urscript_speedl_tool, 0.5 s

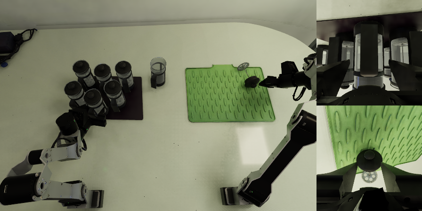R 473 773 466, -39 85 36, -92 -35 -18, 47. L -286 777 355, 15 44 88, -99 0 17, 82. Camera 867, -1 91 42, 100 1 0

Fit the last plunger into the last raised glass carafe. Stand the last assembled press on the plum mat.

speedl(in_tool([0.000, 0.000, 0.000, 0.00, 0.00, 0.00]), a=5) # right
rq_move(114) # right
speedl(in_tool([-0.051, -0.156, -0.067, -0.08, -0.08, 0.07]), a=5) # left
rq_move(0) # left
